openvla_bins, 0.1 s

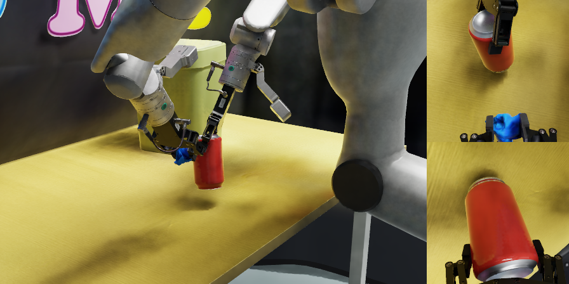R -16 7 1200, -39 92 -1, -9 -5 -100, 67. L -56 19 1055, 26 51 82, 93 10 -36, 29. Camera 484, 0 -96 -29

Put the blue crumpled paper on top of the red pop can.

128 130 126 132 125 129 221 128 128 128 128 128 128 83
